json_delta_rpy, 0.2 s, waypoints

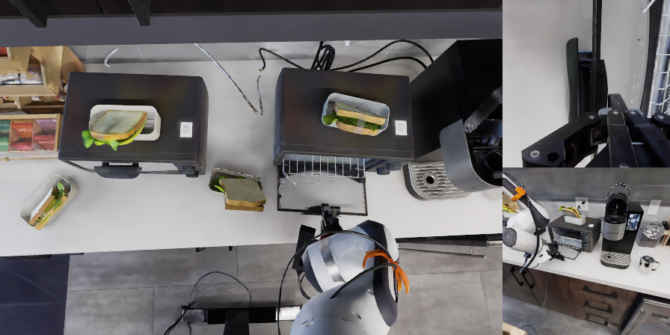R 531 -231 66, 70 -4 -72, 72 -6 70, 1. Camera 452 9 963, 21 -3 -98, 0 -100 3

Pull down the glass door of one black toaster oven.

{"arm": {"position": {"x": -5.2, "y": 3.4, "z": -0.8}, "rotation": {"roll": -0.8, "pitch": -0.8, "yaw": 1.0}}}
